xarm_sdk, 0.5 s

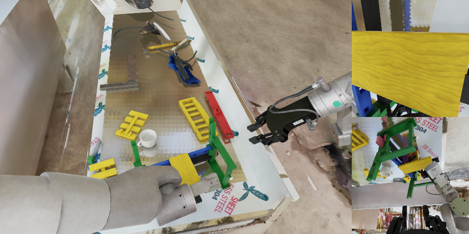R 419 -164 285, 18 64 -74, -97 24 -3, 29. L 421 77 25, 49 10 -87, -85 -20 -50, 10. Camera 121 71 694, 68 -10 -73, -15 -99 0
right.set_servo_cartesian([419.4, -163.9, 285.4, -177.8, 41.9, -102.3])
right.set_gripper_position(347)
left.set_servo_cartesian([421.3, 77.4, 25.2, -150.3, -0.7, -77.4])
left.set_gripper_position(124)

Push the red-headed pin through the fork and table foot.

right.set_servo_cartesian([419.5, -163.8, 285.3, -177.9, 41.9, -102.3])
right.set_gripper_position(356)
left.set_servo_cartesian([423.6, 65.2, 25.6, -150.3, -0.7, -77.5])
left.set_gripper_position(0)
